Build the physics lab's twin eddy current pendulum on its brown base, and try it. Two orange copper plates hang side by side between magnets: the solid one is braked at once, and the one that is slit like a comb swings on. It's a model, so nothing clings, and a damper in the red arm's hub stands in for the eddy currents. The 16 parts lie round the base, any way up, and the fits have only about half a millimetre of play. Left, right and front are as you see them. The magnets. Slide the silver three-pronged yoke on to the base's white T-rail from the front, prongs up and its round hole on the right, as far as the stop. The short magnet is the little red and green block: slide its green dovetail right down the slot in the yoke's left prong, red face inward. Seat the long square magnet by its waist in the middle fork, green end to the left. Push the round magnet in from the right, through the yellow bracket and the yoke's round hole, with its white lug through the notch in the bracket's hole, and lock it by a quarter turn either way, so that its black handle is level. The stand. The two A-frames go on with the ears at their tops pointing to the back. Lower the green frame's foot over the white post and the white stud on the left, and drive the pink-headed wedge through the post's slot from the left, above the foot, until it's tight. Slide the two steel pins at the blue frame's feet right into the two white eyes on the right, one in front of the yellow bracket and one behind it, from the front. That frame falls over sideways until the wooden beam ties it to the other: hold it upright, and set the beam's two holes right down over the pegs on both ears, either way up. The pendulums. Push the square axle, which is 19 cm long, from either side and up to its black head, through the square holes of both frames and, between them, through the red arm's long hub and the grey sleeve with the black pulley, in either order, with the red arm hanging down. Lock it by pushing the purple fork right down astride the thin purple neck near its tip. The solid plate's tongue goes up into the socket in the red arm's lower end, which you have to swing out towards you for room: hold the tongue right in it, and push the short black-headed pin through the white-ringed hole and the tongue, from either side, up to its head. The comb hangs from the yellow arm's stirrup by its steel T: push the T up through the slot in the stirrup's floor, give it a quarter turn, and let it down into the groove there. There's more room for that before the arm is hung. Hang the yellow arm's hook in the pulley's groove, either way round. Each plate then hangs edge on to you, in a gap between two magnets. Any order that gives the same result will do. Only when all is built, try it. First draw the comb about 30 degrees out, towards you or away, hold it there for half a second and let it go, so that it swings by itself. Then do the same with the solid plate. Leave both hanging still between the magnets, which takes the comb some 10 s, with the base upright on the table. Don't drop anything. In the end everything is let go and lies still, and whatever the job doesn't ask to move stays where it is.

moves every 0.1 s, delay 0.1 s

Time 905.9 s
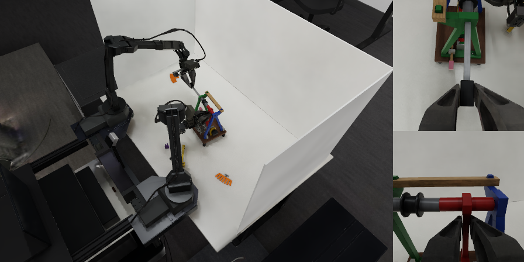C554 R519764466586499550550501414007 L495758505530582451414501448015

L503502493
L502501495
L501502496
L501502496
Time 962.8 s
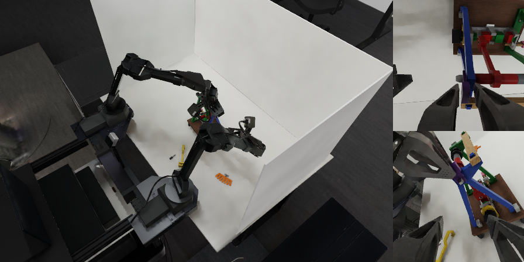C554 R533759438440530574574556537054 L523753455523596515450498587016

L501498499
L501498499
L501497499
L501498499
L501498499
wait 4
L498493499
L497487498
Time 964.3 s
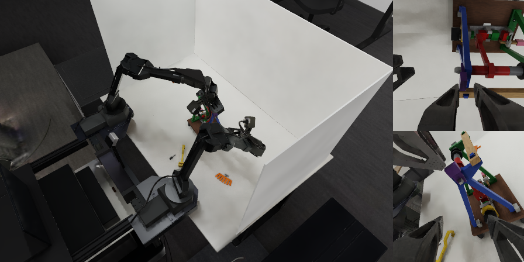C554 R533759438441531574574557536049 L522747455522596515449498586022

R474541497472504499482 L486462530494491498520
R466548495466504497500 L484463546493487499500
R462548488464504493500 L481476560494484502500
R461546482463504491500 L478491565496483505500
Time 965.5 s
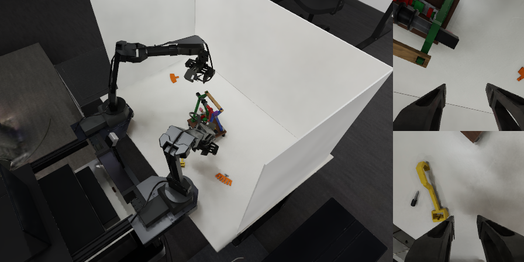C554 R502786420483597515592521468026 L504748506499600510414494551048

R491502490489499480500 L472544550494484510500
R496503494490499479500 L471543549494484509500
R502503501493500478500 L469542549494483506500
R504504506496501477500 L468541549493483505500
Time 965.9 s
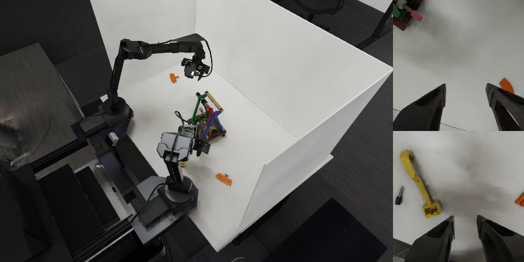C554 R499785417507600503593495463026 L496761524488599503407488535048

R507504516501502477500 L467539550493483503500
R508503525505502476500 L467536551494482502500
R508500535510503478500 L467534552496483500500
R506498542514503479500 L467533552497484498500
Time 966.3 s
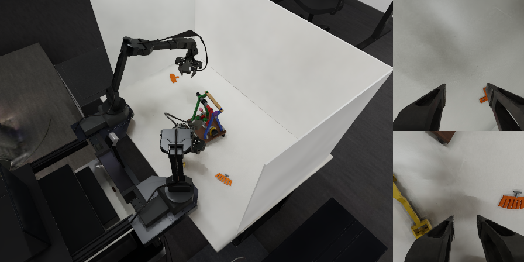C554 R501786421534594504585471455026 L486773542487599494402488514048

R506493548519506481500 L467532551498485497500
R506488553523507482500 L467531552500486497500
R508479556528509484500 L468532551502487496500
R509472558531510486500 L468533551503488496500
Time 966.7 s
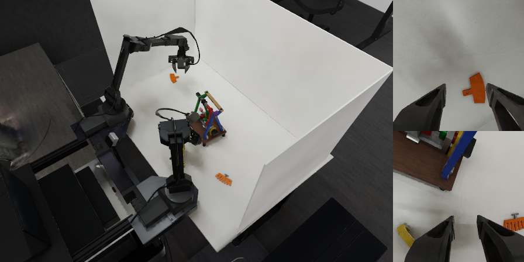C554 R504782437555581521571468437026 L475783561492599492400492496048

R512464555532511488500 L468533550504490496500
R513459552532511489500 L468534548505491497500
R512460543529509491500 L473529540505493497500
R511463535525508492500 L477525533505495498500
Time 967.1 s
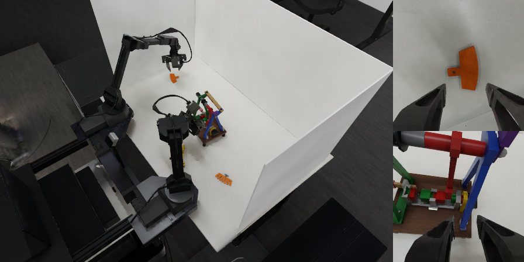C554 R508770454569561538555490417026 L465795578498600497402497483048

R506477522514504495500 L486515518503498499500
R502490512506501497500 L493507508
R500498507 L498502501
R499500506 L498501500
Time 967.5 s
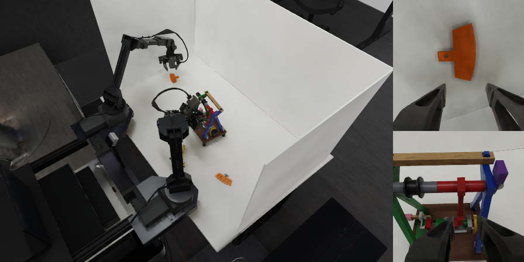C554 R510763460574551543550501413026 L461799585499600501402499479048

R499500506 L498501500
R499500505 L498501500
R499500504
R499500503
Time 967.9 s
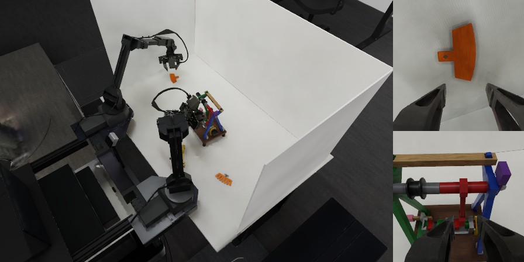C554 R510763461574550544550501414026 L461799585499600501402499480048

hold
hold
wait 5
L500510499
L501517500
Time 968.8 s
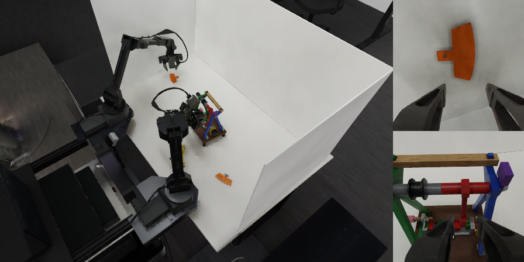C554 R510763461574550544550501414026 L460800585499600501402499480048

L501521500
L500519499
L500514499
L500511499
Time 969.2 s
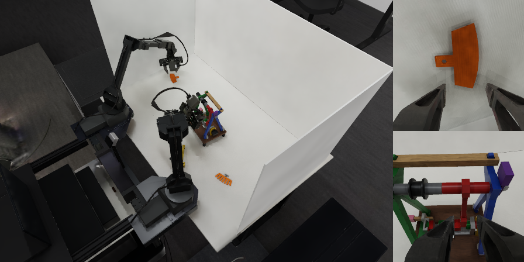C554 R510763461574550544551501414026 L460806585499600501402499480048

L500510499
L500510499
L499511498
L499510499
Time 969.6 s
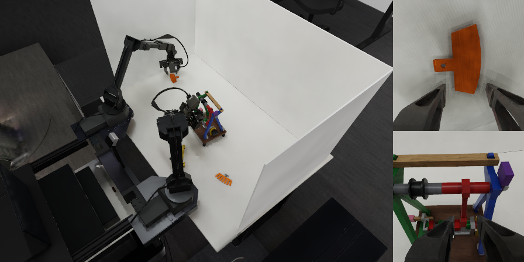C554 R510763461574550544551501414026 L460809585499600501402499480048

L500508499499501500500
L500505499
L500502499
hold
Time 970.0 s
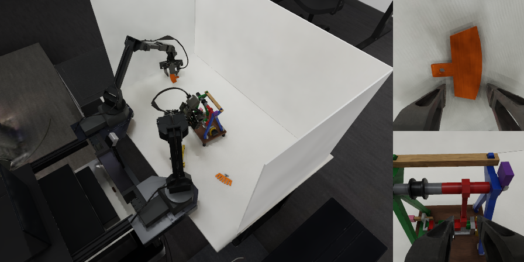C554 R510763461574550544551501414026 L460811585499600501402499481048

hold
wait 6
L500501500500500500460
L500501500500500500460
L501501499500500500464
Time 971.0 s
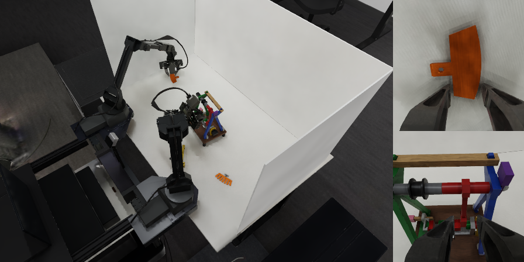C554 R510763461574550544551501414026 L460811585499600500402499481033

L502502498500500500471
L502501498500500500471
L501500499501500500471
L501495499
L501488498
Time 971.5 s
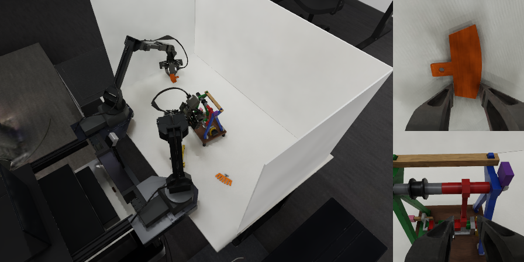C554 R510763461574550544551501414026 L460811585499600501402499481030

L500476498
L501464499
L502467501
L502476502
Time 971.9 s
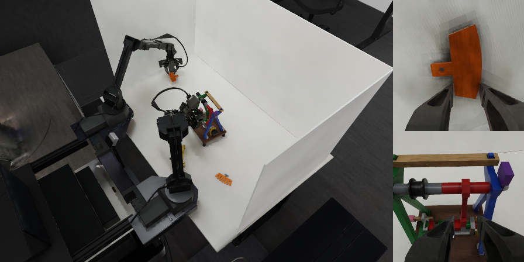C554 R510763461574550544551501414026 L459807585498600499402498481030

L503484502
L503485503
L503486502
L503486503
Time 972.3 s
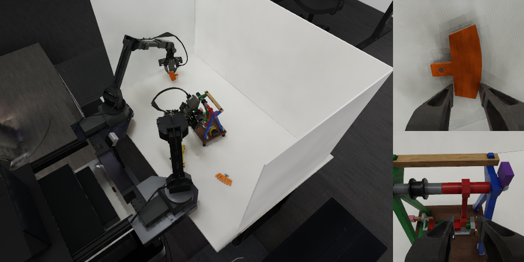C554 R510763461574550544551501414026 L459805585498600499402498481030

L502490501
L502495500
L501498500
hold
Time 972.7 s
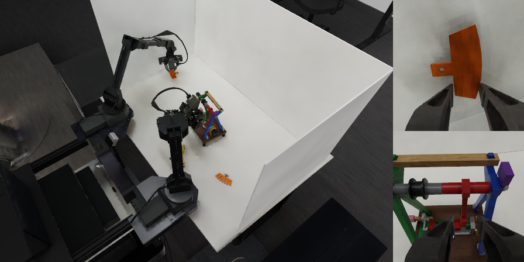C554 R510763461574550544551501414026 L460802585499600501402499481030

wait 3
R507504503
R512507507
R515509508
R514508507
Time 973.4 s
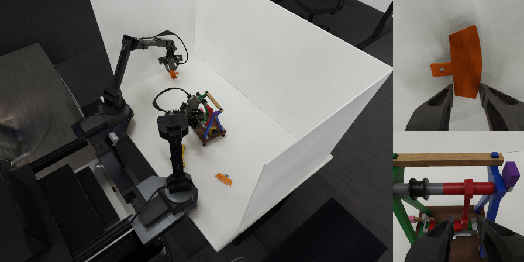C554 R512764463574550545552501414026 L460802585499600501402499481030

R511506506
R509505505
R509505505
R509504505
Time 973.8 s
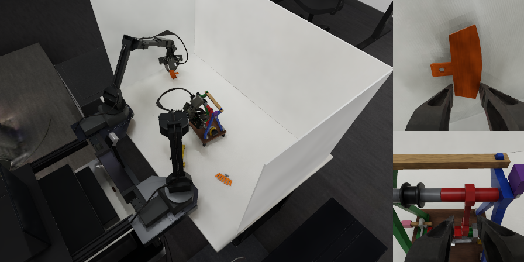C554 R515766464574550545551501414026 L460802585499600501402499481030

R509504504
R508504504
R506503502
R504501501
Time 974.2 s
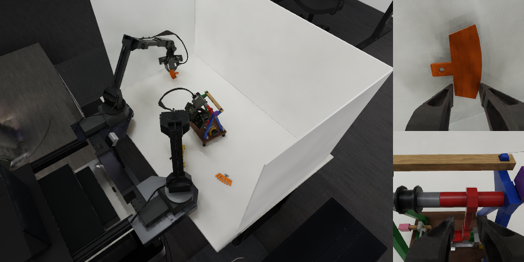C554 R517768466574550545552501414026 L460802585499600501402499481030

R503500501
R503500501
R503500500
R503500500
R502500500
hold
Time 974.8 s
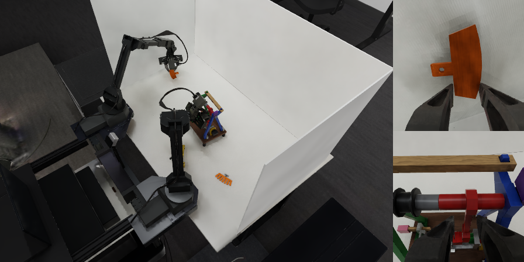C554 R518768466574550545551501414026 L460802585499600501402499481030

hold
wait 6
R500500499499499500473
R500500499499499500473
R500500500500500500486
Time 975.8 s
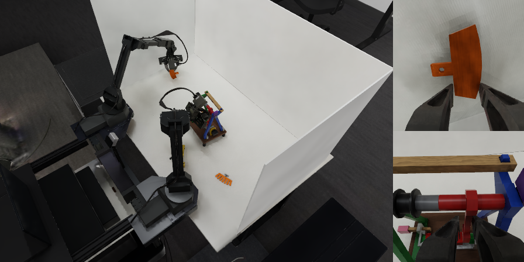C554 R518768466574550545551501414011 L460802585499600501402499481030

R500500500500500500493
R500500500500499500493
R500500500500499500493
hold
hold
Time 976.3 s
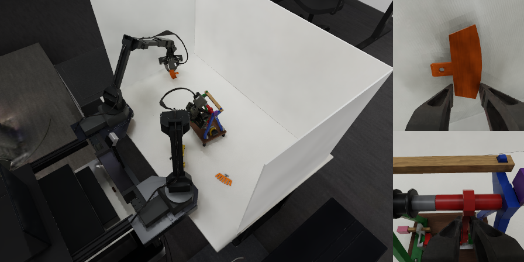C554 R518768466574550545551501414007 L460802585499600501402499481030

hold
hold
hold
R498499499496500507493 L502499488504501501490
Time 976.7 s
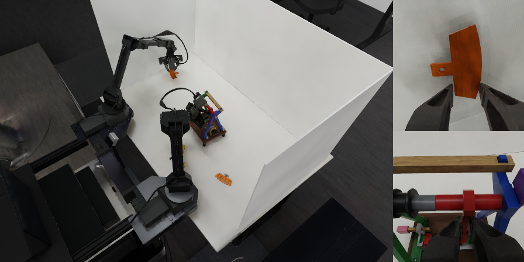C554 R518768466574550545551501414007 L460802585499600501402499481030

R494498498493500513493 L504498477508501502490
R493498498492500517493 L507494465512501500490
R493498499492501517493 L507493459514502498490
R494498500495501513493 L504494466511502497490
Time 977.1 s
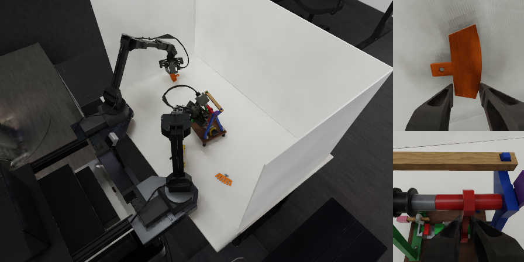C554 R517768465566564540552500415007 L462800577499599511402501480030

R494497501495501513493 L502494467511501495490
R494497500494501515493 L501495464511500492490
R495497501495501513493 L501496468510500492490
R495496501495501514493 L505499464508501490490
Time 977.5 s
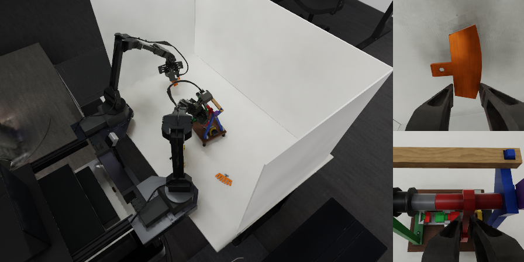C554 R515767464555577533552500415007 L464797566507596526403512481030

R495496501494501515493 L504501462507501487490
R495497500494501513493 L503502466505501489490
R495496500494502513493 L504504465503502487490
R495495501493502514493 L505507461501502486490
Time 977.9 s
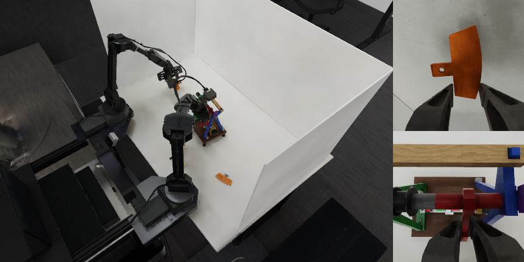C554 R513767463543587526552500415007 L467795555521591535406528483030

R495496501494501513493 L505507466500501487490
R495496502494501513493 L505509463497502487490
R495496502493501514493 L505511460495503487490
R496496503495501512493 L503511465494502489490
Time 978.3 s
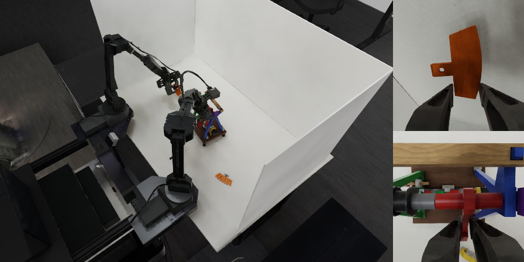C554 R512765461529594517551500414007 L470795544537586535412545484030

R496496503494501513493 L504511462492504489490
R496495503493500515493 L504512458491505488490
R497496503494500513493 L503511463492505490490
R497495503494501513493 L503511461490505490490
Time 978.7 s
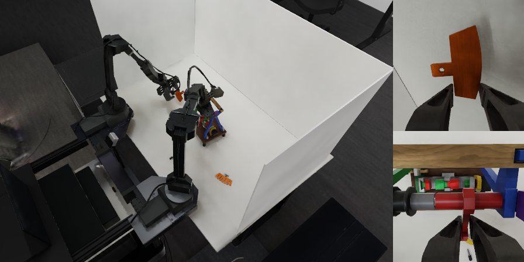C554 R511764461514599509551500414007 L473796532552581528420558483030

R496494503493500514493 L502511458487504490490
R497495503494500512493 L500513461487504493490
R497495503494500513493 L500512459486505493490
R496494503493500515493 L500512455484505493490
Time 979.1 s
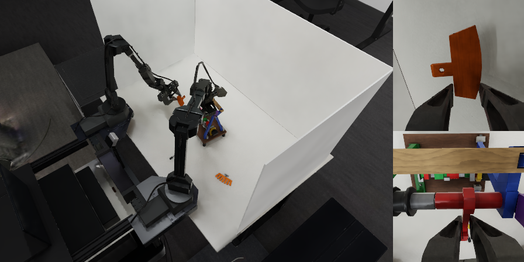C554 R510763460500600500551500414007 L476796521565575516428567480030

R498495502494501513493 L499511461486504494490
R499497503497501507493 L499510460485505495490
R499499504500500503493 L499508457482506494490
R499500504 L497509463485505496490
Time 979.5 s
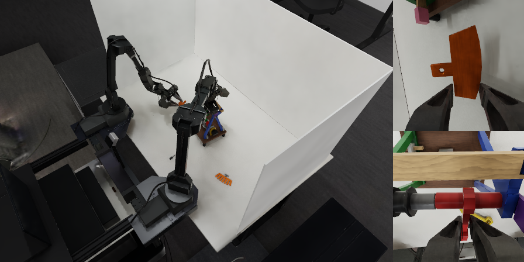C554 R509761460489599493550500413007 L479796509573568502435571473030

R499499504 L497507461484506496490
R499499504 L498505457482507496490
R500499503 L497505465485506498490
L497504463484507498490
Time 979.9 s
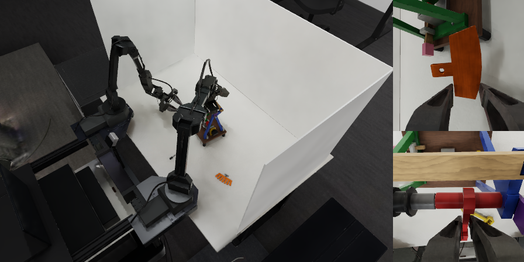C554 R509761461488599494550501413007 L481794497579560486439572466030

L498502460481508497490
L497503468485506498490
L498501466484507498490
L499499462481508498490
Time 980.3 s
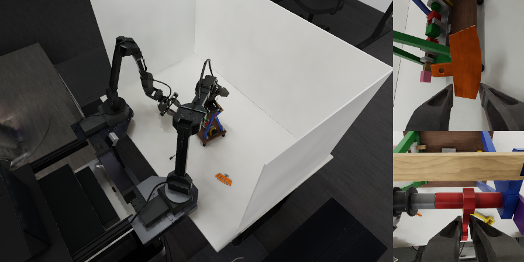C554 R509761461487599494550501414007 L482792487580552470440569459030

L501495456479511497490
L502493456479513497490
L502492457479514497490
L502492458479515497490
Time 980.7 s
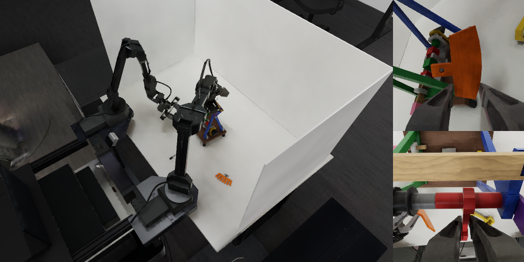C554 R509761461487599494550501414007 L484788474578538450439563452030

L502492459479515498490
L501491460480516498490
L500492462482516498490
L500494466484515499490
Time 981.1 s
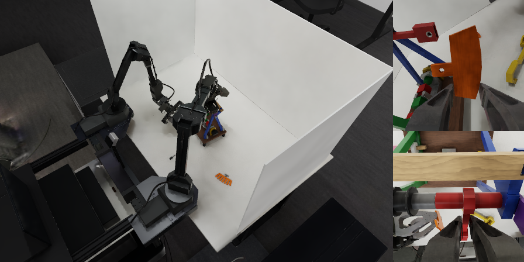C554 R509761461487599494550501414007 L487783461569520431433556450030

L499497473488512500490
L498499478490510501490
L497501482491509501490
L496501484492508501490
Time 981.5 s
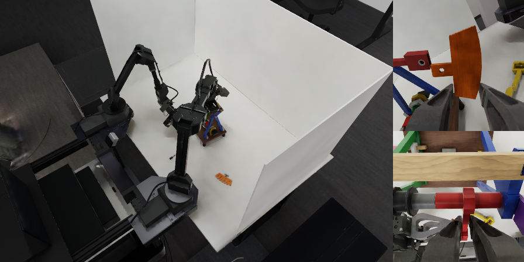C554 R509761461487599494550501414007 L488779452559509420428552453030

L496502487494507502490
L496503488495505502490
L499503493496504502490
L501503495496503503490
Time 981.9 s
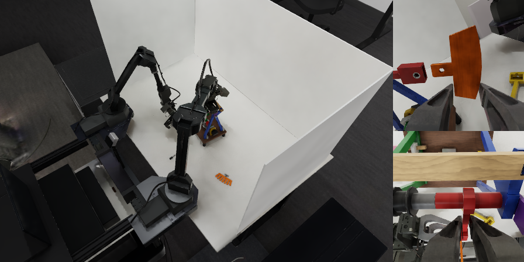C554 R509761461487599494550501414007 L488778448553503415426551456030

L502502498496503503490
L501503498497502503490
L498505498498501503490
L497506498498501503490
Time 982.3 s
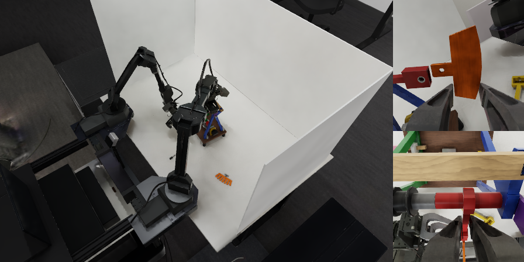C554 R509761461487599494550501414007 L490777448551502414425550456030

L496507498498501503490
L496506498498501503490
L496507498498501503490
L496507498498501503490
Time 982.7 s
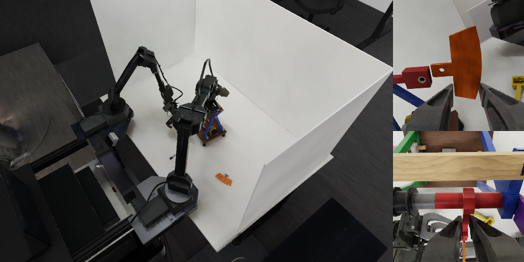C554 R509761461487599494550501414007 L490777448551502414425549457030

L497505498
L498503499
L499501499
hold
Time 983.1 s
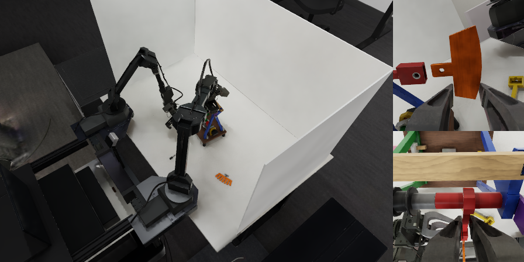C554 R509761461487599494550501414007 L489778447550501414423547456030

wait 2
L501500501501500499490
L503500502
L505500504
L506501506502500499490
L504501504
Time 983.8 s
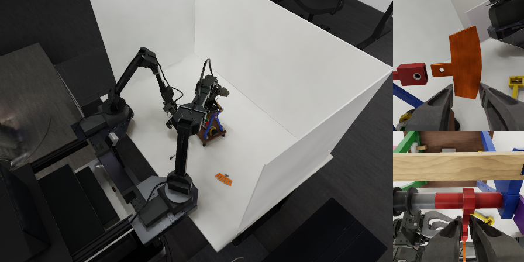C554 R509761461487599494550501414007 L490778447549501413423548457030

L503501504
L502501504
L503500504
L503500504
L502501504
L502500503
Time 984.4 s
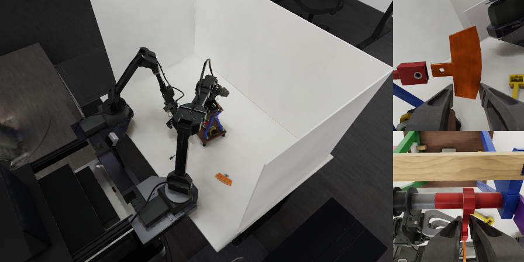C554 R509761461487599494550501414007 L490778448549502413423548458030

L501500502
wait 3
L500499500500499499490
L501498501
hold
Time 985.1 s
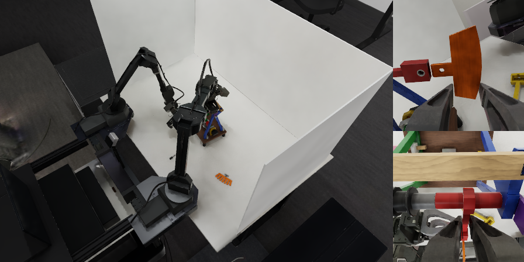C554 R509761461487599494550501414007 L491778448550502413424548457030

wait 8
L499499499
L498499499
hold
hold
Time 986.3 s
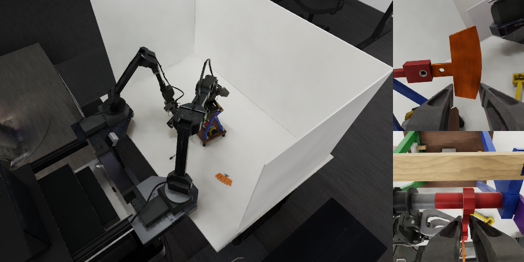C554 R509761461487599494550501414007 L491778449550502414424549457030

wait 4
L500500500499501500490
L500500499
L501500500
L503501501
L504500501
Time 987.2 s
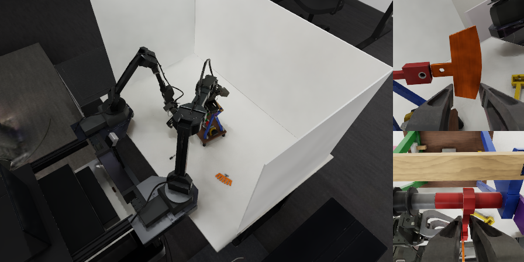C554 R509761461487599494550501414007 L491778448550501413424549457030

L503500501
L503500502
L504500502
L504500502
